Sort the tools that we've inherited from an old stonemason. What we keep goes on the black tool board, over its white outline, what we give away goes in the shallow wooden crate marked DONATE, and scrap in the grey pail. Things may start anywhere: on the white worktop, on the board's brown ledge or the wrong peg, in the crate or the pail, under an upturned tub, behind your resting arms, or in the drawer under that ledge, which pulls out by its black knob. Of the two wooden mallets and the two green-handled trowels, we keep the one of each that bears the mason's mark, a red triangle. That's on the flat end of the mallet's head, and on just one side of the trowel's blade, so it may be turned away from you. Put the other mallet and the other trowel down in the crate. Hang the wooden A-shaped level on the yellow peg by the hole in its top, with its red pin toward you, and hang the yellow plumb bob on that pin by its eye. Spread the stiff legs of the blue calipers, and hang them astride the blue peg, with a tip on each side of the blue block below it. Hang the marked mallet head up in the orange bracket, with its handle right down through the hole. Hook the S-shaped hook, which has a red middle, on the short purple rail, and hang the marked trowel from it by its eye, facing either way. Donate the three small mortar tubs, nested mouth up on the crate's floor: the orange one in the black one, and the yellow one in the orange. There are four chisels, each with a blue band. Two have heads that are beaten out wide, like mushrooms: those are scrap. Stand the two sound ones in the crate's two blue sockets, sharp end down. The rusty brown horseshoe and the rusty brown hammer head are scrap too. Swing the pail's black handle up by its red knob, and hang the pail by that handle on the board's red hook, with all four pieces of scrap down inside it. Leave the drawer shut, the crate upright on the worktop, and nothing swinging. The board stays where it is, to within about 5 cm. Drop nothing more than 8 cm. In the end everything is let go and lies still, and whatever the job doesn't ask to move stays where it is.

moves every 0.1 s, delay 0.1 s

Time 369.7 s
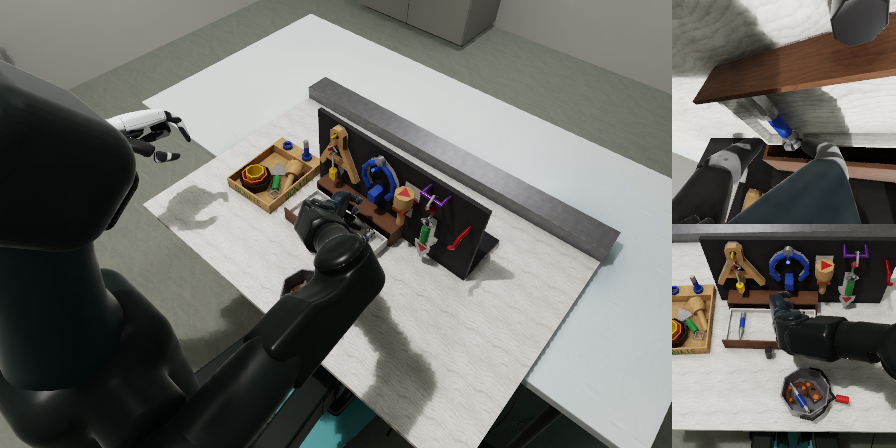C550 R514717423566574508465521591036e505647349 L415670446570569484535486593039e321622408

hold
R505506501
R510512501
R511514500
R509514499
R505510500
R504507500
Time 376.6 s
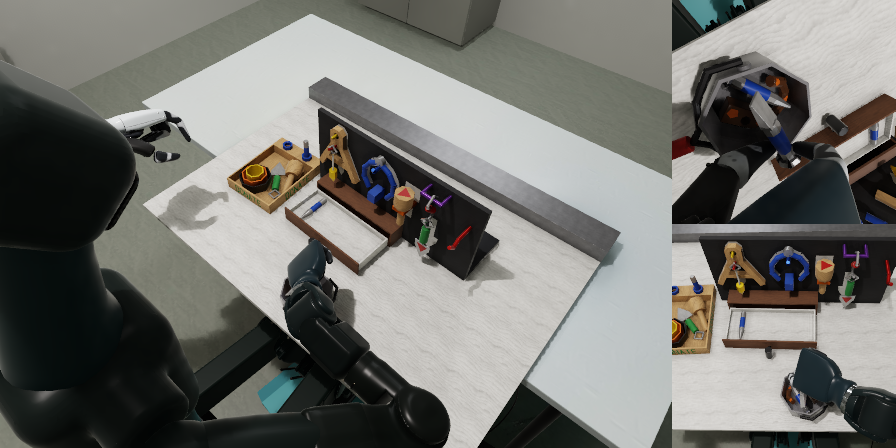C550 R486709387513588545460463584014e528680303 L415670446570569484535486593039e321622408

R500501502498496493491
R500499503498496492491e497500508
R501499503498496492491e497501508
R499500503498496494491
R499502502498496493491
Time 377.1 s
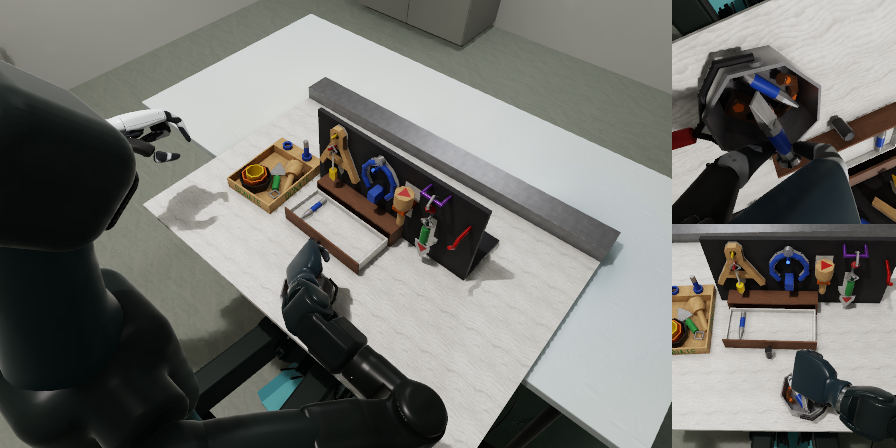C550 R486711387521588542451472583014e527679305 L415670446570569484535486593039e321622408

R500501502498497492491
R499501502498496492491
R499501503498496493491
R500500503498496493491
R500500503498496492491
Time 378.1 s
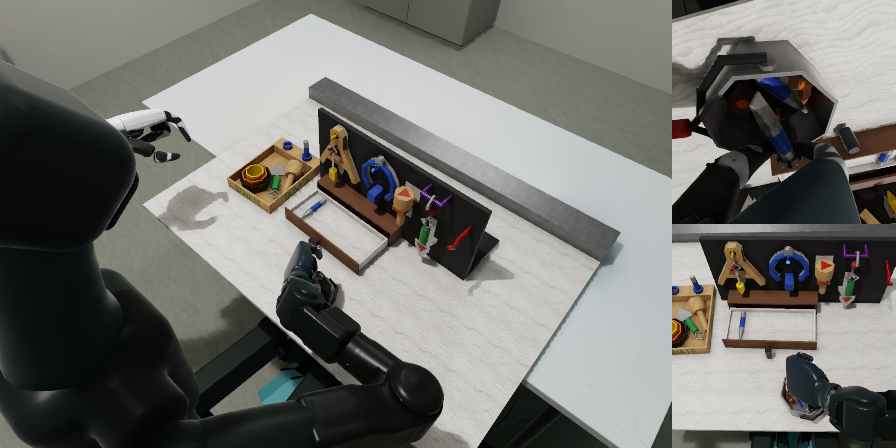C550 R487714388533586540441486579014e526677311 L415670446570569484535486593039e321622408

R497507499
R497506499
R498506500
R498505500500500500536
R498503500500500500536
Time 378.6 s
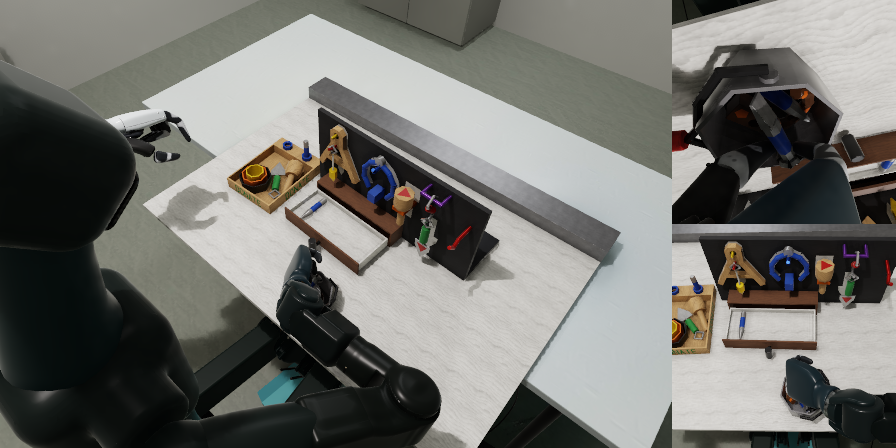C550 R486717388533586540441486579015e526679310 L415670446570569484535486593039e321622408

R498501500500500501524
R499501499499500501506
hold
hold
hold
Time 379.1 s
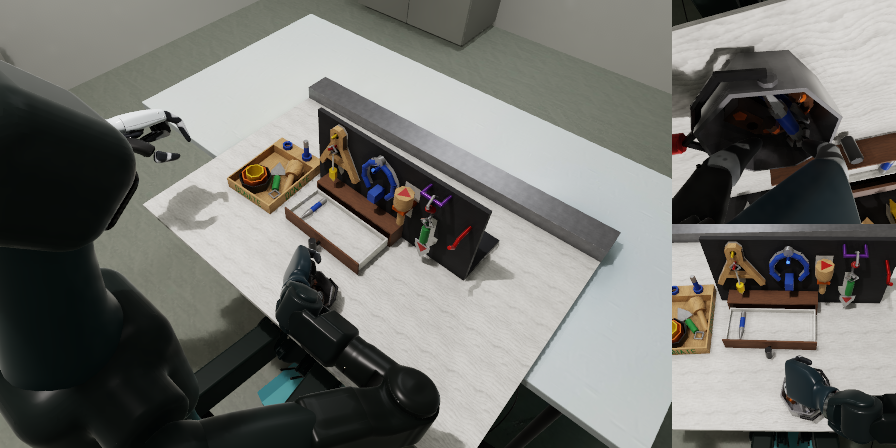C550 R486718388533585540441486579038e525679310 L415670446570569484535486593039e321622408

hold
hold
hold
hold
R499490498
R497479495
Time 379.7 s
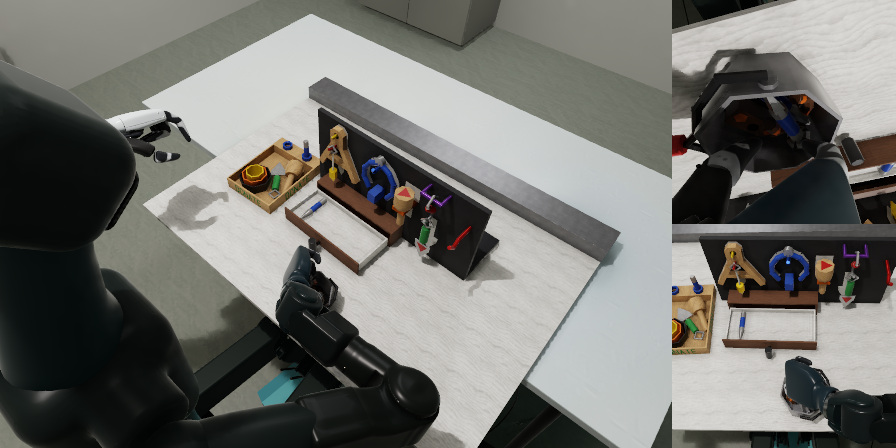C550 R486718388533586539441487580038e526679311 L415670446570569484535486593040e321622408

R496470494
R497466496
R499473513506497498500
R500480530510495498500
R501490525507496498500
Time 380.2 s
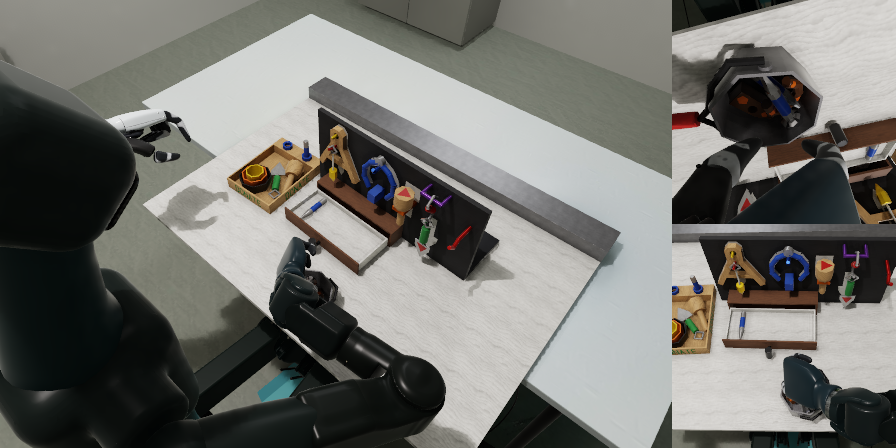C550 R484708388531585542439484578038e527674313 L415670446570569484535486593040e321622408

R500495526505497498496
R499496534507497499500
R499497540507497499500
R499500539506497498500
R498500540506498498500
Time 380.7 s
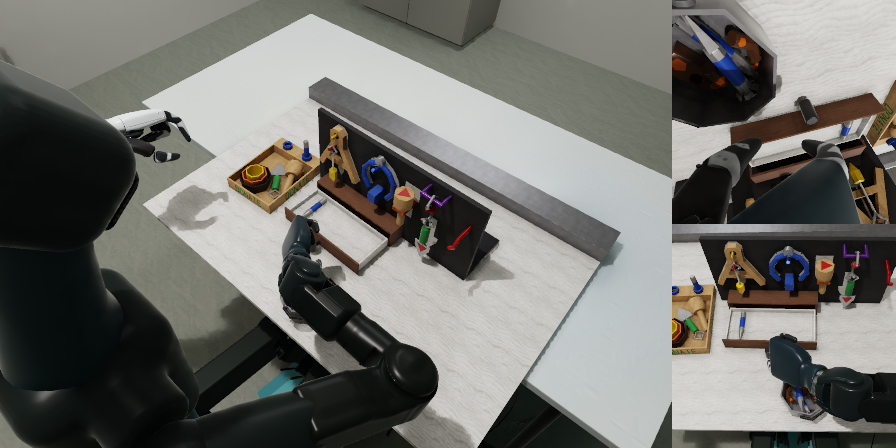C550 R485706403531580552436476573038e524674318 L415670446570569484535486593040e321622408

R497501539505498498500
R496502539504498498493
R497502540504498498493
R497502540505498498500
R496503539504498497500
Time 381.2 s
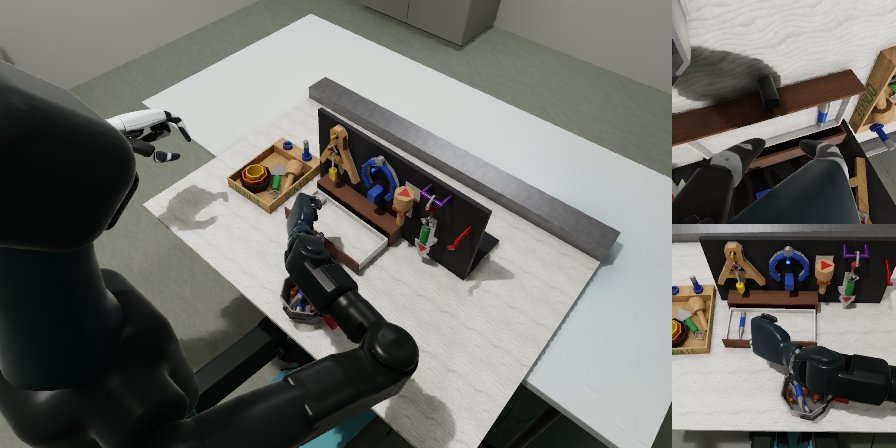C550 R486707422531574559435472570033e518675328 L415670446570569484535486593040e321622408

R495504539503498496500e480494528
R495503540503498496500
R496502538503499496500
R496503533502499496500
R494504526501499496500
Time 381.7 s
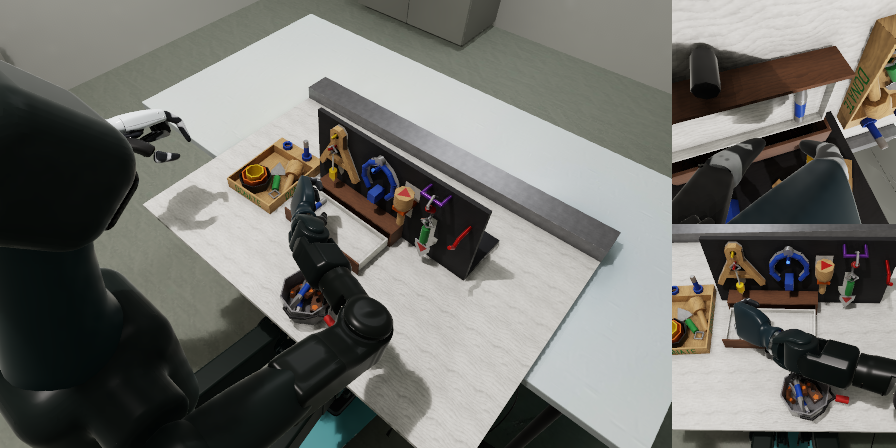C550 R488710439535570562433472569033e509673338 L415670446570569484535486593040e321622408

R494504521501499497500
R493501514
R495504509
R496506506
R498508504
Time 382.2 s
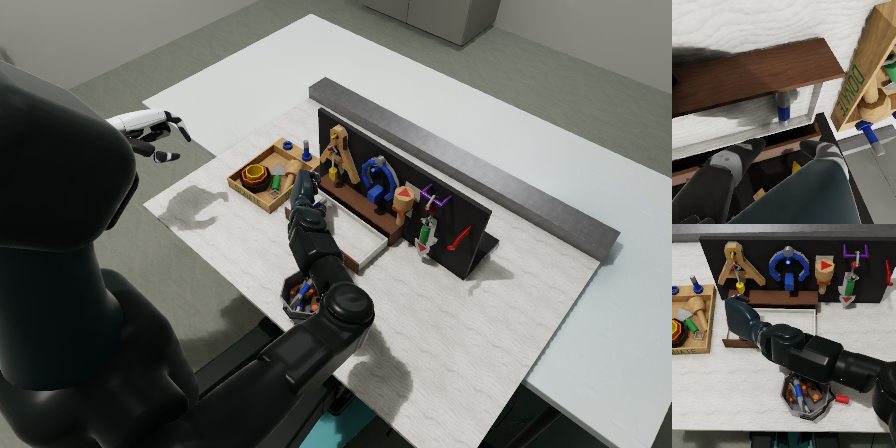C550 R487713446536569563432473568033e503673344 L415670446570569484535486593040e321622408

R497508504
R498507504500499499500
R498508503
R497508502
R497506501
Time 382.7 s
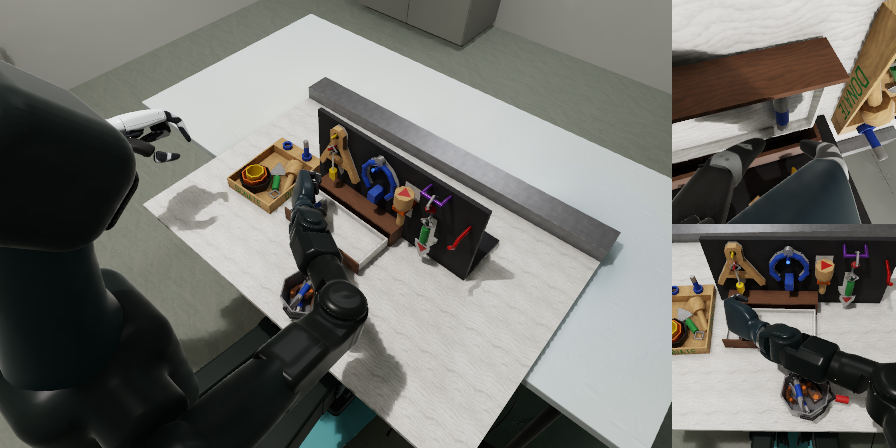C550 R488715448537568563431474568033e500674346 L415670446570569484535486593040e321622408

R497504501
R497501501
R498501500
R498500500
R498500500
R498501500
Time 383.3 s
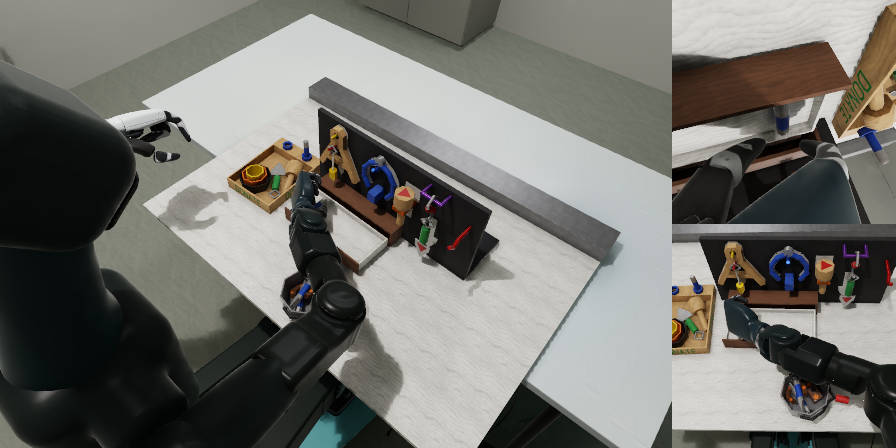C550 R487716448537568563431474568033e499675346 L415670446570569484535486593040e321622408

hold
hold
hold
hold
R500506501
R501512502
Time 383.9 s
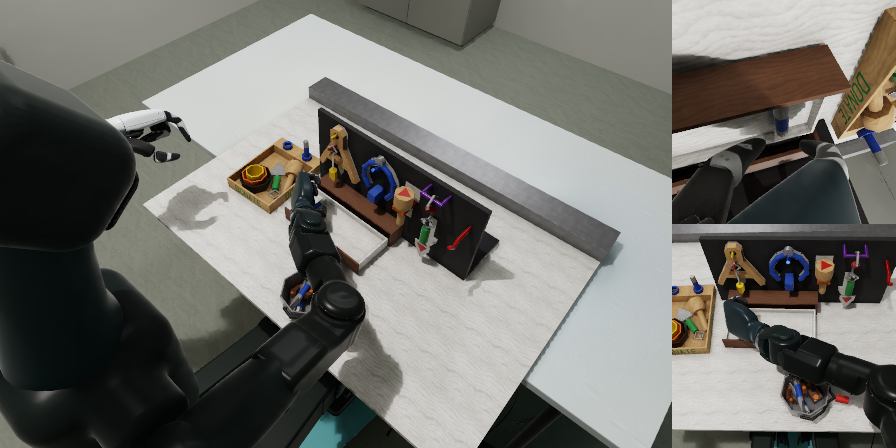C550 R487716448537568564431474567033e499675346 L415670446570569484535486593040e321622408

R501516502
R500515501
R499510501
R499507500
R500504500
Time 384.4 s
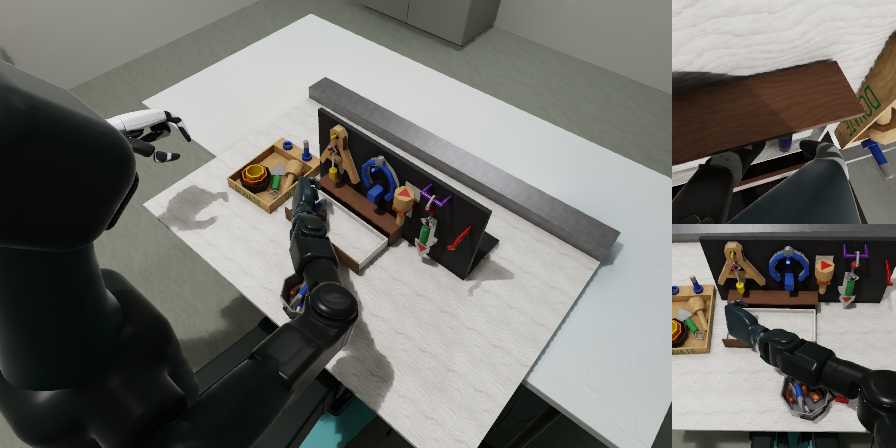C550 R487721449537567564431474567033e496677347 L415670446570569484535486593040e321622408

R500504499
R499504499499500500470
R499504499499500500470
R499502499499500500494
R500502499
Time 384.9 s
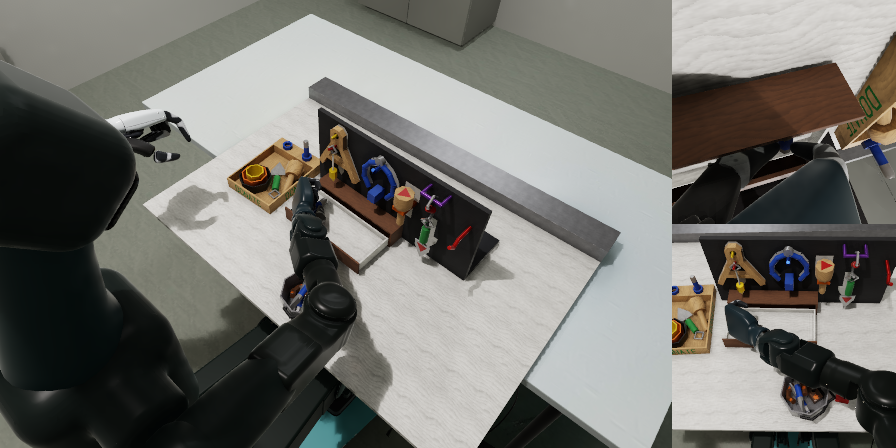C550 R487722450537567564431474567009e496677347 L415670446570569484535486593040e321622408

R500502499
R500502499
R500490499
R500478499
R501468501
R505463502
R508470504503501499500
R506481503
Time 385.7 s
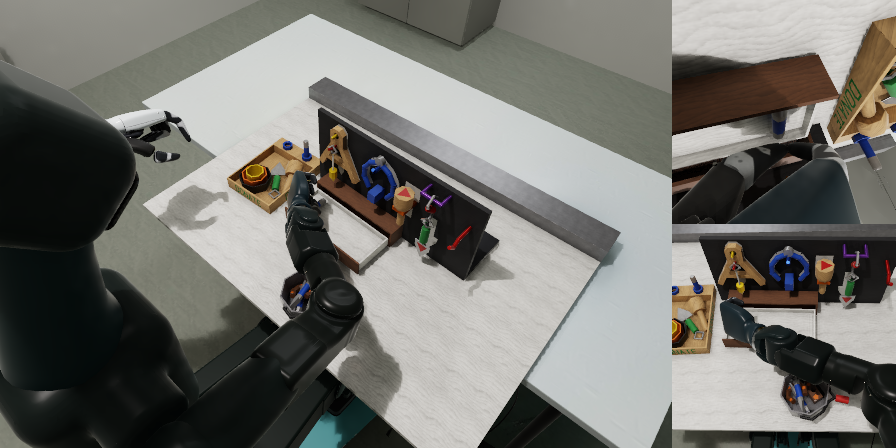C550 R485715448536569563430475567000e499674347 L415670446570569484535486593040e321622408

R505491502
R504494501
R504494501
R505494501
R504496501
